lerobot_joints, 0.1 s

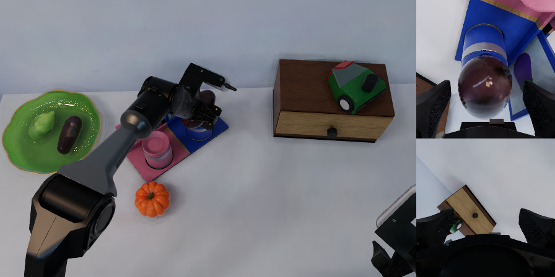R joints -6 37 -28 -1 45 -53, 192 -323 195, 66 -10 -75, -53 64 -56, 96. L joints -25 129 -110 -4 45 7, 507 39 107, 43 -24 -87, 52 85 2, 90. Camera 3 2 855, 49 1 -87, -1 -100 -2
{"right_j1.pos": -6.4, "right_j2.pos": 37.1, "right_j3.pos": -28.1, "right_j4.pos": -1.4, "right_j5.pos": 44.9, "right_j6.pos": -53.3, "right_grip.pos": 96, "left_j1.pos": -25.0, "left_j2.pos": 129.5, "left_j3.pos": -110.1, "left_j4.pos": -4.3, "left_j5.pos": 44.6, "left_j6.pos": 7.5, "left_grip.pos": 90}

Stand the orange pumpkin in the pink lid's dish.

{"right_j1.pos": -6.4, "right_j2.pos": 37.1, "right_j3.pos": -28.1, "right_j4.pos": -1.4, "right_j5.pos": 44.9, "right_j6.pos": -53.3, "right_grip.pos": 98, "left_j1.pos": -24.9, "left_j2.pos": 126.2, "left_j3.pos": -111.2, "left_j4.pos": -4.1, "left_j5.pos": 48.5, "left_j6.pos": 7.2, "left_grip.pos": 90}
